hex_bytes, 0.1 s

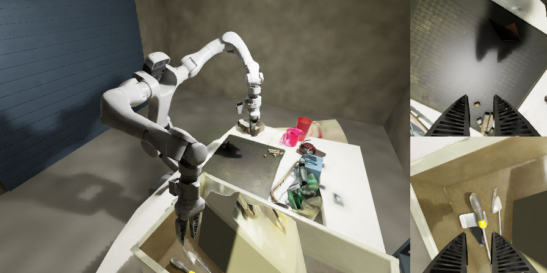R -63 718 407, -5 96 -28, 73 23 64, 41. L 290 706 1076, 10 100 0, -1 0 100, 41. Base. Camera 900, 0 56 83, 100 0 0

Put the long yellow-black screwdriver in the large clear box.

7ED7FA7CD7FE7F6810A5A800800800800800800A6A800800800
